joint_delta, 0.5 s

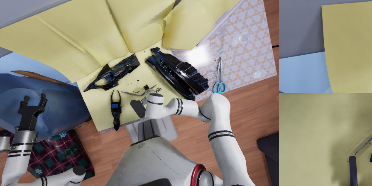R joints 37 111 -127 -91 -142 -96 137, 242 -121 8, -2 0 -100, 97 24 -2, 10. L joints -10 -113 44 115 130 89 -149, 428 342 249, 80 -18 -57, -24 -97 -3, 63. Camera 368 -109 749, -16 6 -99, -37 -93 0

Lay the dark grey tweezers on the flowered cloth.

R515461564407544407553495
